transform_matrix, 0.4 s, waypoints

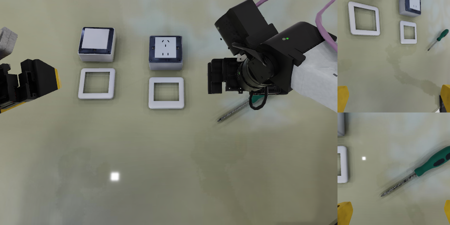R 323 -158 143, 40 -4 -91, -3 -100 3, 93. L 276 227 211, 35 -57 -74, -6 -81 59, 94. Camera -22 4 730, 43 -1 -90, -3 -100 0
right matrix: 0.914 -0.033 0.404 0.323 -0.018 -0.999 -0.039 -0.158 0.405 0.029 -0.914 0.143; gripper: 0.093
left matrix: 0.934 -0.062 0.351 0.276 0.161 -0.806 -0.569 0.227 0.318 0.588 -0.744 0.211; gripper: 0.094

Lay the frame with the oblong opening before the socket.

right matrix: 0.902 -0.005 0.432 0.301 0.001 -1.000 -0.013 -0.226 0.432 0.012 -0.902 0.179; gripper: 0.094
